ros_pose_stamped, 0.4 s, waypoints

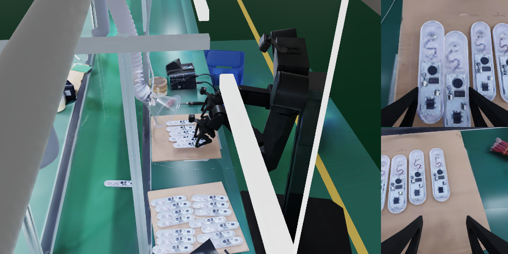R 350 -240 57, 70 5 -71, 9 -100 1, 59. L 355 -37 36, 55 12 -82, 22 -98 0, 66. Camera 163 1561 1213, 11 -82 -56, -99 -14 0
right_pose: {position: {x: 0.3502, y: -0.2404, z: 0.0571}, orientation: {x: -0.925, y: -0.043, z: -0.378, w: 0.011}}
right_gripper: {position: 0.0590}
left_pose: {position: {x: 0.3545, y: -0.0369, z: 0.0359}, orientation: {x: -0.949, y: -0.104, z: -0.295, w: 0.032}}
left_gripper: {position: 0.0659}

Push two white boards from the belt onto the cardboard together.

right_pose: {position: {x: 0.3502, y: -0.2405, z: 0.0565}, orientation: {x: -0.924, y: -0.046, z: -0.380, w: 0.015}}
right_gripper: {position: 0.0604}
left_pose: {position: {x: 0.3509, y: -0.0393, z: 0.0340}, orientation: {x: -0.951, y: -0.106, z: -0.290, w: 0.029}}
left_gripper: {position: 0.0540}
